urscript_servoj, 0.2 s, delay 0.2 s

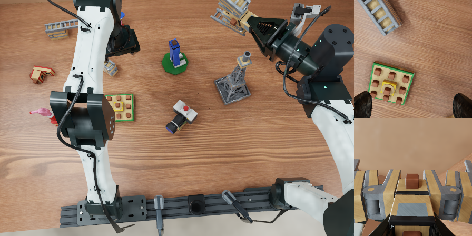R joints -1 73 54 13 -45 66, 391 -151 329, 73 68 -6, 18 -27 -95, 31. L joints -8 125 126 -87 -1 -22, 426 196 175, 7 4 -100, 26 -97 -2, 64. Camera -4 50 883, 31 -1 -95, -7 -100 -1
servoj([-0.0219, 1.2802, 0.9410, 0.2325, -0.7794, 1.1526]) # right
rq_move(172) # right
servoj([-0.1403, 2.1857, 2.1977, -1.5240, -0.0180, -0.3832]) # left
rq_move(83) # left

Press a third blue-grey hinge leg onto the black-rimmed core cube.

servoj([-0.0214, 1.2750, 0.9362, 0.2292, -0.7767, 1.1500]) # right
rq_move(214) # right
servoj([-0.0420, 2.3400, 2.3024, -1.5150, 0.0196, -0.6489]) # left
rq_move(85) # left
